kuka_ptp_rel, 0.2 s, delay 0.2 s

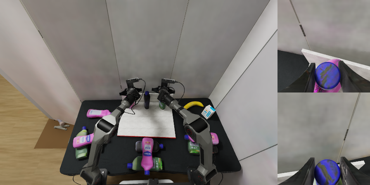R joints 29 120 -104 -54 44 69, 554 -145 229, 80 -17 -58, -20 -98 1, 30. L joints -32 126 -115 44 54 -63, 548 115 221, 73 20 -66, 25 -97 -2, 30. Camera -115 41 975, 65 0 -76, -2 -100 -2

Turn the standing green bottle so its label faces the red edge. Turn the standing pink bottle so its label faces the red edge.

R: PTP_REL {A1 -0.12, A2 -0.27, A3 0.42, A4 0.15, A5 -0.51, A6 -0.38}
R: GRIP(0.0)
L: PTP_REL {A1 0.00, A2 0.06, A3 0.00, A4 -0.10, A5 -0.08, A6 0.08}
L: GRIP(0.0)
